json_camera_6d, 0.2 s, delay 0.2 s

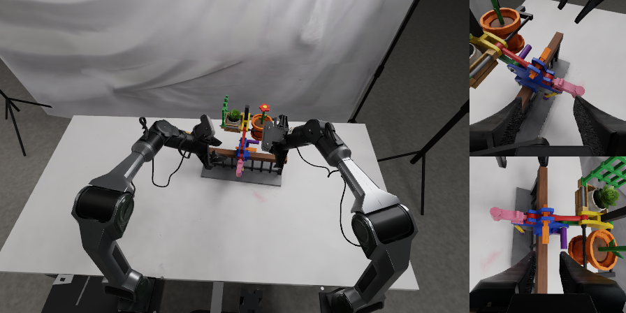R 104 -38 845, -48 10 87, 13 -97 19, 28. L -49 -18 857, 72 20 67, 30 78 -56, 60. Camera 910, 0 -57 -82
{"right": {"position": [0.104, -0.038, 0.845], "rotation": [-0.866, -0.201, -0.458, 0.128, -0.974, 0.186], "gripper": 0.028}, "left": {"position": [-0.049, -0.018, 0.857], "rotation": [0.627, -0.600, -0.497, 0.301, 0.775, -0.556], "gripper": 0.060}}

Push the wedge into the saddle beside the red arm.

{"right": {"position": [0.107, -0.033, 0.844], "rotation": [-0.871, -0.194, -0.451, 0.116, -0.974, 0.194], "gripper": 0.028}, "left": {"position": [-0.049, -0.018, 0.857], "rotation": [0.627, -0.600, -0.497, 0.301, 0.775, -0.556], "gripper": 0.060}}
